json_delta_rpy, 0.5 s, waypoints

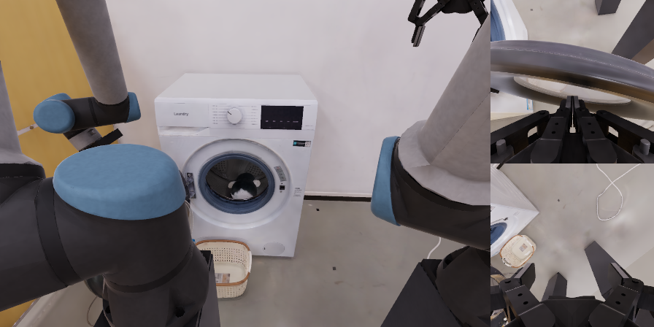R 337 -257 1063, 2 -1 -100, -67 -74 -1, 85. L 388 521 655, -7 -46 -88, -99 15 0, 1. Camera -211 109 1114, 85 4 -52, 5 -100 0

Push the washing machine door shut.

{"left": {"position": {"x": -27.8, "y": -103.9, "z": -2.0}, "rotation": {"roll": 0.1, "pitch": 0.0, "yaw": 23.6}, "grip": 0.00}}
